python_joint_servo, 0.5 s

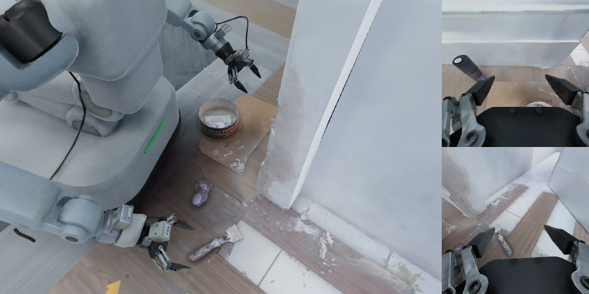R joints -121 48 43 114 32 -2 -6, 307 -334 232, 79 21 -58, 27 -96 2, 101. L joints 118 -60 -49 -115 -25 8 16, 305 330 234, 79 -23 -58, -27 -96 0, 101. Camera 459 -566 1058, -18 56 -81, 95 31 0
right.servo_j([-2.111, 0.845, 0.748, 1.995, 0.564, -0.032, -0.100])
right.gripper.move(0.101)
left.servo_j([2.066, -1.043, -0.847, -2.004, -0.444, 0.135, 0.279])
left.gripper.move(0.101)

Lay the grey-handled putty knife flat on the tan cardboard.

right.servo_j([-1.978, 0.695, 0.631, 1.886, 0.531, -0.143, -0.217])
right.gripper.move(0.052)
